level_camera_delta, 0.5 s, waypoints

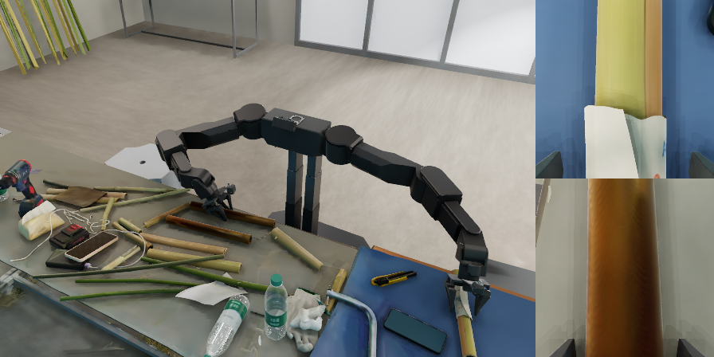R -152 1042 1284, 54 82 -18, -34 1 -94, 52. L 563 1019 822, -12 86 -50, -98 -1 21, 64. Base. Camera 1059, 0 56 83, 100 0 0

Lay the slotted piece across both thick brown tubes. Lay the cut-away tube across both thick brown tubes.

R499499497500500500501 L502504501501499499501 B500500501
